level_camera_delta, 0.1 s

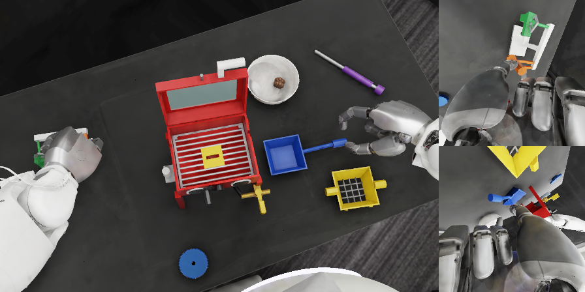R 274 876 308, -61 79 -6, 14 3 -99, 29, tips -52 -75 198, -46 -110 197, -24 -75 100, -4 -78 94, 14 -85 84. L -286 842 252, -40 86 32, 40 -14 90, 18, tips -43 84 195, -44 111 195, -22 76 100, -2 78 94, 15 87 84. Camera 964, 0 95 31, 100 0 0

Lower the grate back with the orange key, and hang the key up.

R500500500500500500501t500500500i500501500l500500500 L498501511500500500483t500500500
